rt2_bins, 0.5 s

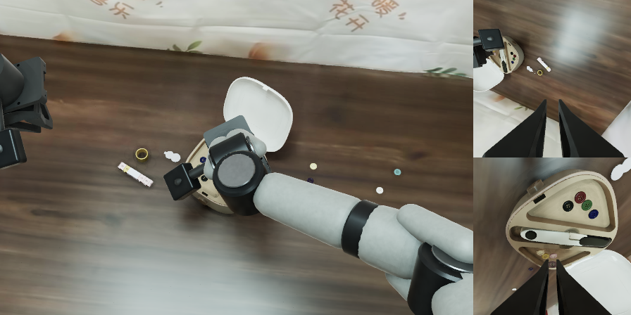R 493 64 66, 25 -12 -96, 84 52 16, 9. L 449 334 232, 1 -29 -96, -28 92 -28, 14. Camera 21 21 1118, 42 5 -91, 12 -99 0

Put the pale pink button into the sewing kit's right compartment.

0 125 129 118 126 130 126 239 128 128 128 128 128 128 212
